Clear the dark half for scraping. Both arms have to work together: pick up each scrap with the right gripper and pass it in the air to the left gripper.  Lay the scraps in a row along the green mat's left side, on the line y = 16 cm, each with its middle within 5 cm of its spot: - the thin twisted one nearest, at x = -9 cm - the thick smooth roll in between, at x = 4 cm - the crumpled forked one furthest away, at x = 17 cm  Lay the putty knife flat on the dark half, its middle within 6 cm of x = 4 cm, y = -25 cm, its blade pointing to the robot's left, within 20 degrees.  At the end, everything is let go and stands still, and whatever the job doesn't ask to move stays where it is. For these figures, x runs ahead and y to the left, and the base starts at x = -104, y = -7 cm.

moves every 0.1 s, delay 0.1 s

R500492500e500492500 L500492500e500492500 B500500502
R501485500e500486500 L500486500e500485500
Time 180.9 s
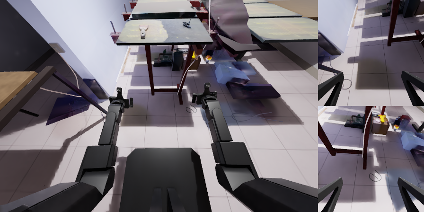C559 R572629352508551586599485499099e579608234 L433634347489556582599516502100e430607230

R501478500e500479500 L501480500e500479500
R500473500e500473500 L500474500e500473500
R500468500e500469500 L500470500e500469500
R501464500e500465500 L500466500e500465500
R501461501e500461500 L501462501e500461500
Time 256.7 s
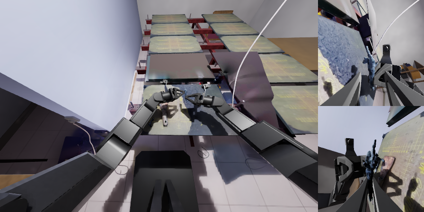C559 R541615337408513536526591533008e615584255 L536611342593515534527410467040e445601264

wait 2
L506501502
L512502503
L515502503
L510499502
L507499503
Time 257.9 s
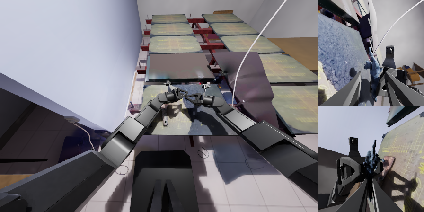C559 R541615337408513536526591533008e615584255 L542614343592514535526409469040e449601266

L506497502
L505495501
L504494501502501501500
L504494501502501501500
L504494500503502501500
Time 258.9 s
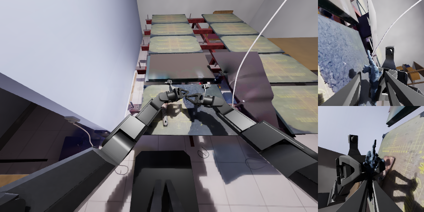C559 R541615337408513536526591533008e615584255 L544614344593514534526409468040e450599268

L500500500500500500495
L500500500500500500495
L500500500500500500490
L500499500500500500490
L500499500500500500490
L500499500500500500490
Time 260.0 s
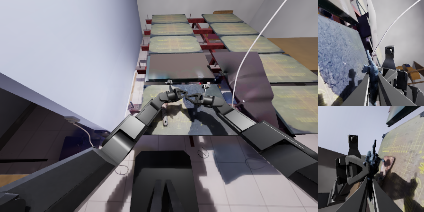C559 R541615337408513536526591533008e615584255 L544613344593514534526409467013e450599268

L500499500500500500495
L500500500500500500505
hold
hold
hold
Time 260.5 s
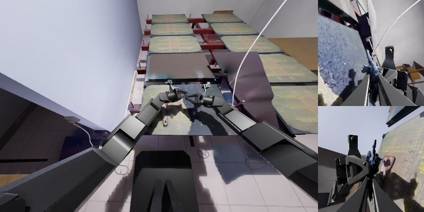C559 R541615337408513536526591533008e615584255 L544613344593514534526409467012e450599268

R500499500500500500527
R500499500500500500527
R500499500500500500518
R499498501
R500498501
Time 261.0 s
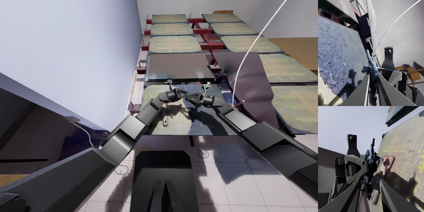C559 R541616337408513536526591532033e615583254 L544613344593514534526409467013e449599268

R500498501
R500498501
R508498494500500498500 L485498497
R516497487500501497500 L470497495
R520498485501501496500 L464494496
R509504487500503489505 L459503503497498506500
R494505492500505484505 L460504511495497510500
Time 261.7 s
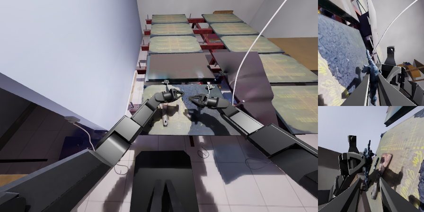C559 R546616334410519539532589531034e619581251 L536614342593518532528410468013e444599267

R488495490502500491500 L472494512499498506500
R484496489502499491500 L473494516499498506500
R485506492500503487500 L470497521498498508500
R484502488500501489500 L468496522499498508500
R481501488501500489506 L464500524498497509500
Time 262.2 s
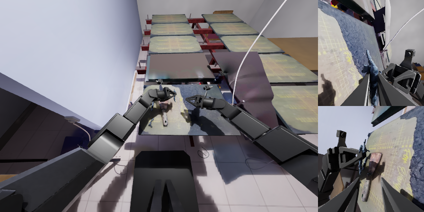C559 R541617333419537546553580529037e621580249 L525618346589534531542413476013e437597269

R481504490501502486506 L464503523497498511500
R481502490501501490500 L468502521498498510500
R477498490502501491500 L465505523497498510500
R476502493501503487500 L463509522495498511500
R472498491501500491500 L466508521497497511500e491488511
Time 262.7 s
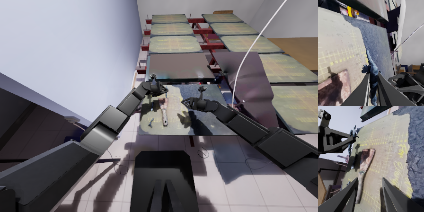C559 R537622330434555551573564524042e620581250 L512620355582550529556419482013e431591275

R470494494502500492506e482513510 L465507520497498511500e491487511
R476495499503502488506e479513514 L466509519495498510500
R475493498503501492500 L467506522497497510500
R472493496502500491500 L464505523497497511500
R477498498502503487500 L463511519495498512500
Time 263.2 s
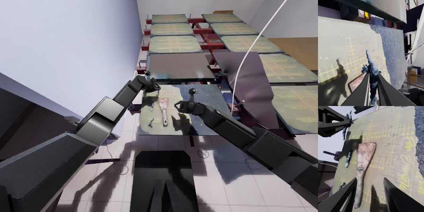C559 R528624326449567554585548520047e611587254 L499624363571565526570429487013e428585282

R474494499503501491500 L468510516495498510500
R469495496502500490507 L469511516496498510500
R476499497502503485507 L472515514496498510500
R475496499502500492500 L479512510497498507500
R474497498502499493500 L487512506499499503500
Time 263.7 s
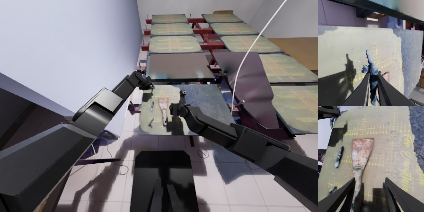C559 R519625324470575558595527515053e599590265 L487630370559578522581441493013e428578289

R486502499501503488500 L493513503
R481500501502502489500 L493515502
R481497503502499494500 L498508502
R488499502501500494506 L502505502
R496500504502502493506e484499511 L503504502
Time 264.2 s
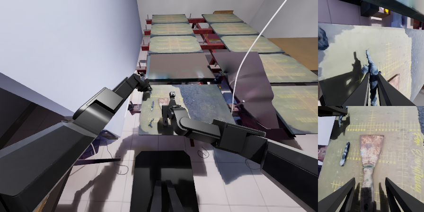C559 R512626321482579559598514512055e587591274 L483636370557579521582443494013e428577290

R489498504502501494500e481500510 L502505501
R487499501501501495500 L502505501
R489501502501500494500 L501505501
R492498506503501493500 L502505501
R493496506503501495500e485501505 L502503502
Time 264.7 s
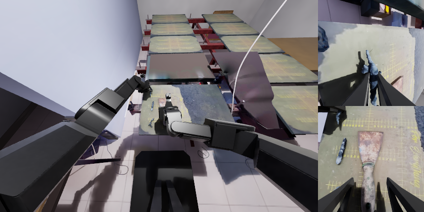C559 R510628320492580560600504508058e581590278 L483639370557579521582443494013e430577290

R493497504502499498500e491503498 L502500502
R498501502 L502498502
R501504498 L502497502
R501503498 L502497502
R500502499 L502497502
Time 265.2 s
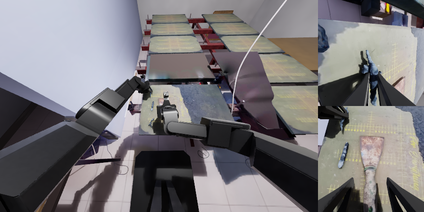C559 R508626322494578562600501509058e578590280 L483641370557579521582443494013e430577291

R500502499 L502497501
L501498501
hold
hold
hold
R499511500 L500499500500500500514
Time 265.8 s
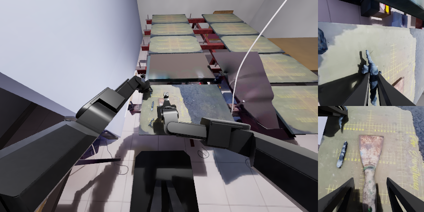C559 R508627322495579561600500508058e577591279 L484640371557579521582443494013e431577291

R498521500 L500499500500500500514
R501528496 L496491498500500500510
R502523499e496514478 L492482497
R502516503e497511482 L491473494
R502512502 L484474492
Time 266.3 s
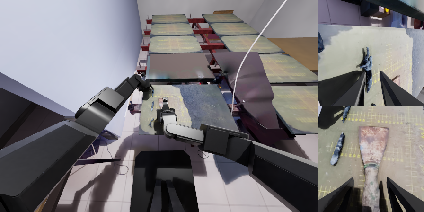C559 R507636321494579561600500509058e577596272 L484635371557580521582443494025e429577290

R502508501 L487484490
R501505502 L492488489
R500504501 L494488490
R500504500 L493487490
R500503500 L491490492
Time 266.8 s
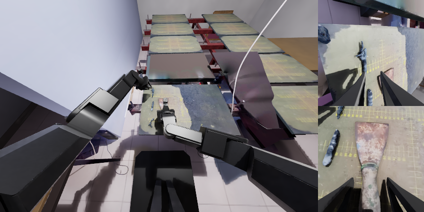C559 R508640321495578562600500509058e576598268 L482627368556580521583444492025e423577287

R500502501 L492492493
R500502501 L492494493
R500502500 L492494492
R500502500 L490495492
L491496493
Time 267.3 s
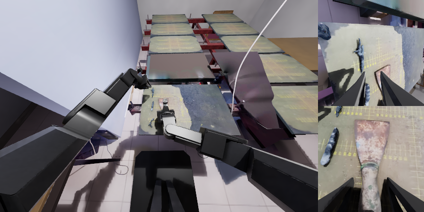C559 R508641321495579562600500509058e576598268 L481623366556580522582444492025e421577285

L493498495
L493500496
L493501496
L493501496
L493501496
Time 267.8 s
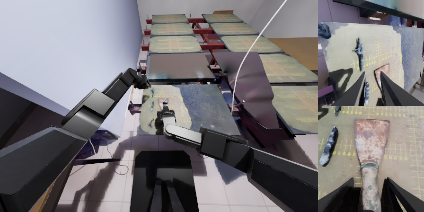C559 R508641321495579561600500508058e576599267 L481622365557580522582444492025e420578285

L493502497
L496500499
hold
hold
hold
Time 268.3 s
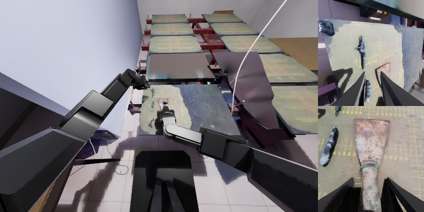C559 R508641322495579561600500508058e576599267 L479623365557579522582443493025e419578284

R500500500500500500492
R500500500500500500492
R500500500500500500485
R500500499500500500485
R500500499500500500485
R500500499500500499485
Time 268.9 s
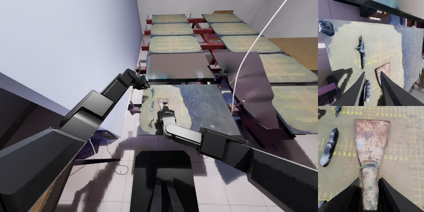C559 R508641322495579562600500508035e576599267 L479623365557579522582443493025e419578284

R500500500500500500485
R500499500500500500485
R501500500500500499492
R501499500500500499492
R501499500500500500492
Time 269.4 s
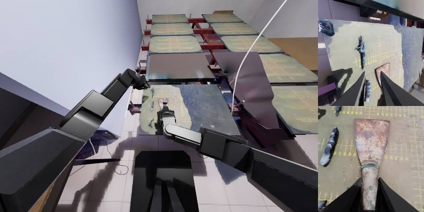C559 R508642322495579561600500508031e576598268 L479623365557579522582443493025e419578284

hold
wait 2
R505479501500499500490
R509458502500498500490
R520459511503488500490
R530469520506482502490
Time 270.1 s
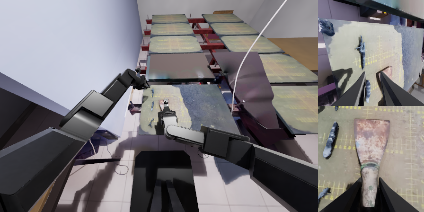C559 R509636319493581558599500513031e580596270 L479623365557579522582443493025e419578284

R545487514503484500490e563477488
R547492512502485500490
R529494507501490501490
R530495505501490500490
R528494507501485501490
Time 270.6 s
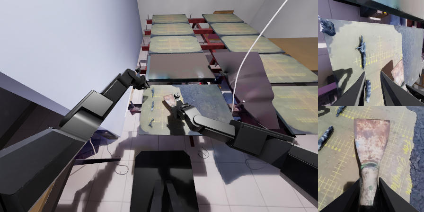C559 R525632324476580555592500540031e604584269 L479623365557579522582443493025e418578284

R532493509502491499490
R540491516503492498490
R531489516503485501490
R532490517503491499490
R544494521503493497490
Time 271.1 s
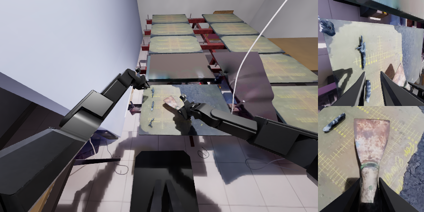C559 R535633324460580546578503563031e618573266 L479623365557579522582443493025e418578284

R536493516502486500490
R532492516503491499490
R542495520503493497490e515477498
R536496513501485499490
R532494516502491499490
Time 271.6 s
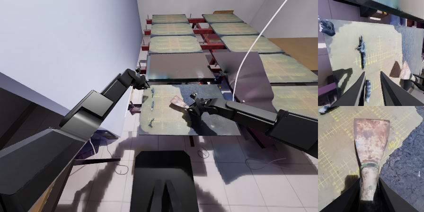C559 R548633325449579534560504580031e627562265 L479623365557579522582443493025e418578284

R543492524504494497490
R540494515502487498490
R533495516502491498490
R540495520503492497490
R540495513502486499490
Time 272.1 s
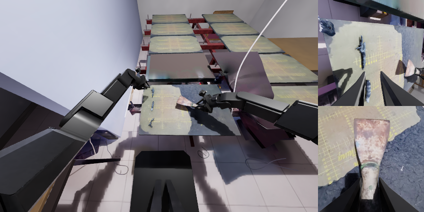C559 R562632330443578524542503591031e630554268 L479623365557579522582443493025e419578284

R535495516501493498490
R538494520502494497490
R535494512502485499490
R531495517502492498490
R529493521502492499490
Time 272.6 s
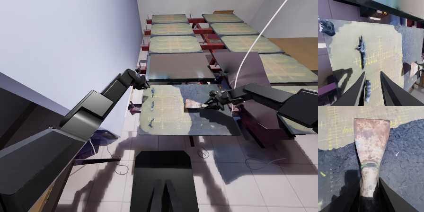C559 R579633331440579510519502598031e629549273 L479623365557579522582443493025e419578284

R523494513501485502490
R521496516501492500490
R516500515502495499490e489497516
R513506509501495500490
R508509509500497500490
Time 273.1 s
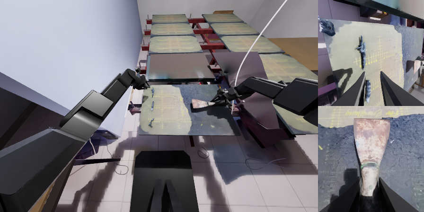C559 R590634334438579500501501600031e625546281 L479623365557579522582443493025e419578284

R503506510
R501502510
R500502508
R499503506
R497503505
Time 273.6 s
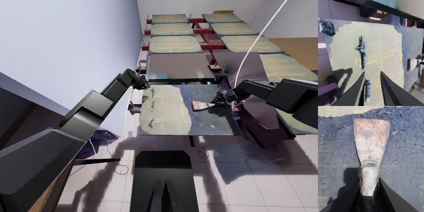C559 R592639336439579499499501600031e621548285 L479623365557579522582443493025e419578284

R497505504
R498505503
R498504502
R498501500
R498501500
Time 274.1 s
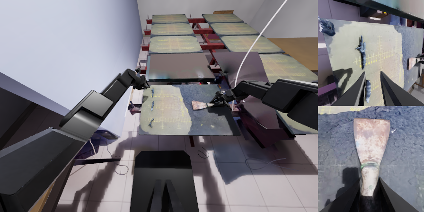C559 R592641337439579499499500600031e619549286 L479623365557579522582443493025e419578284

R497500500
R498500500
R498500500
R498500500
R498500500
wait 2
R500500500500500500525
R500500500500500500525
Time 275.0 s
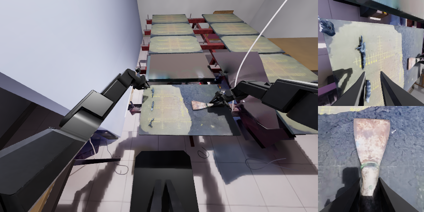C559 R591641337438579499499500600033e618549286 L479623365557579522582443493025e419578284

R500500500500500500519
hold
hold
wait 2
R500477497
R500455495
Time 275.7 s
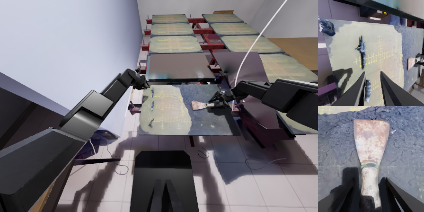C559 R591641336440580498499501600054e620548285 L479623365557579522582443493025e419578284

R500436490503499503500
R505433487504500501500
R501453492504499502500
R498476501504498502500
R496491505
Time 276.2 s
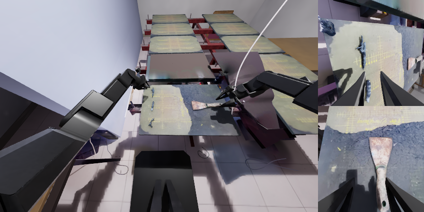C559 R593622329439579498500502600054e632540274 L479623365557579522582443493025e419578284

R496492506
R496492506
R497492506
R497492505
R498494503
R499497501
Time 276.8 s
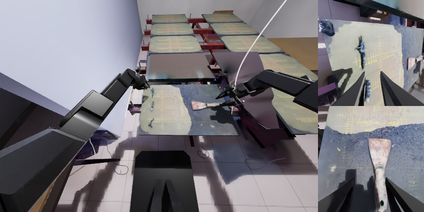C559 R592621330439579498499501600054e632539274 L479623365557579522582443493025e419578284

R500498501
R501498501
hold
hold
hold
